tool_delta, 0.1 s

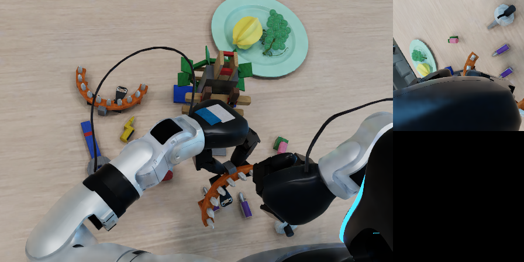R 242 552 192, 21 78 59, -38 62 -69, 22, tips -33 71 132, -34 98 125, -59 42 53. L 162 581 216, 35 83 -43, 88 -13 46, 13, tips 23 74 116, 24 95 119, 54 44 49. Camera 728, 17 89 42, 98 -19 0

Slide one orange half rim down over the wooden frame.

R528486508499500498506t500500500i500499500 L500500500500500500487i500500500
